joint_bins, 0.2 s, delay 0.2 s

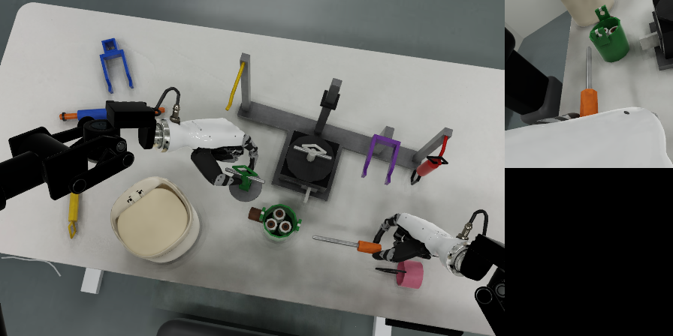R joints 32 -60 42 105 -53 30 -26, 301 -225 75, -28 82 -51, 87 -1 -49, 18, tips -42 133 182, -43 173 195, -48 131 147, -67 136 137, -87 143 130. L joints -81 29 17 -71 51 -7 -22, 380 23 130, -54 -64 -54, 79 -61 -5, 14, tips 18 115 195, 17 167 199, 28 130 154, 49 134 149, 71 139 144. Camera 182 -23 967, 25 4 -97, 16 -99 0

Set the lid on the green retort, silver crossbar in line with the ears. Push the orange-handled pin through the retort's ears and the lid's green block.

149 126 101 127 142 115 126 0 128 128 128 128 128 128 128 128 128 128 128 128 128 128 128 126 121 128 104 129 156 163 0 128 128 128 128 128 128 128 128 128 128 128 128 128 128 128
